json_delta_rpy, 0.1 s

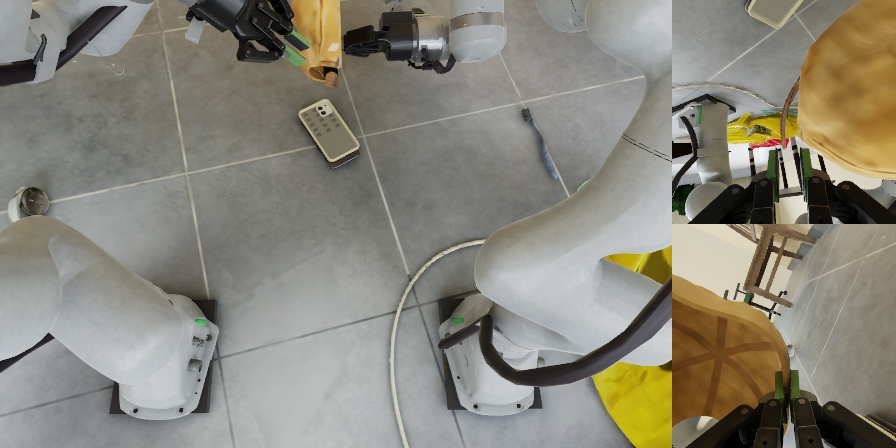R 550 -2 170, -5 100 -3, 42 -1 -91, 6. L 404 56 318, -12 -73 -67, 94 -31 16, 22. Camera -118 23 920, 35 -4 -94, -1 -100 4

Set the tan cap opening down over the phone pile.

{"right": {"rotation": {"roll": 0.2, "pitch": 0.2, "yaw": 0.2}, "grip": 0.00}}
